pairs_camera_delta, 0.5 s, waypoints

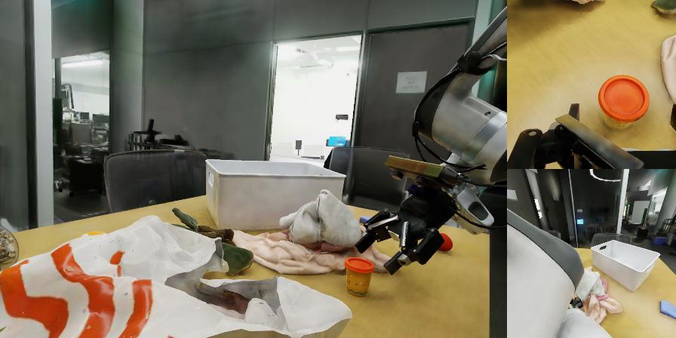R 212 164 592, -77 64 -10, -24 -14 96, 84. Camera 292, 7 -99 -14

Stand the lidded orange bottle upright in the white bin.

position x=-14 y=+42 z=+5 rotation rx=+0.6 ry=-1.9 rz=-1.1
